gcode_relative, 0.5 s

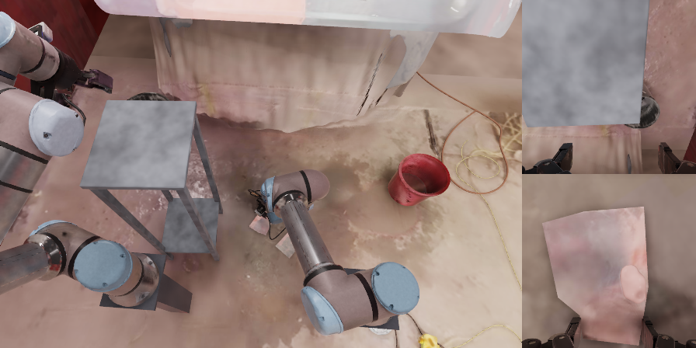R 496 -39 17, 0 -1 -100, 57 82 -1, 64. L 378 410 1074, 46 2 -89, -1 100 1, 88. Camera -134 -39 1645, 47 3 -88, 7 -100 1

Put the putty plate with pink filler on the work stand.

T1 G91 G1 X0.1 Y-0.1 Z-0.3 A0.0 B0.0 C0.0 S52.7
